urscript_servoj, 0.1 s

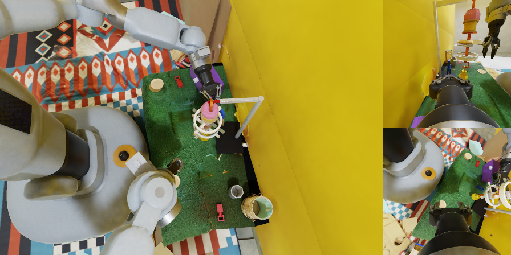R joints 19 30 -74 118 10 -22 -54, 371 -118 122, 7 31 -95, 86 47 21, 72. L joints 14 -54 38 -52 -48 -12 60, 588 56 89, 15 -92 -35, -99 -16 0, 2. Camera 422 -247 848, 7 34 -94, 98 -19 0
servoj([0.3268, 0.5316, -1.2909, 2.0515, 0.1733, -0.3814, -0.9340]) # right
rq_move(75) # right
servoj([0.2441, -0.9510, 0.6713, -0.9080, -0.8316, -0.2114, 1.0522]) # left
rq_move(250) # left

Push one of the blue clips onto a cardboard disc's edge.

servoj([0.3588, 0.7102, -1.3835, 1.9705, 0.0210, -0.3962, -1.0859]) # right
rq_move(74) # right
servoj([0.2592, -0.9455, 0.6461, -0.9290, -0.8207, -0.2017, 1.0476]) # left
rq_move(255) # left
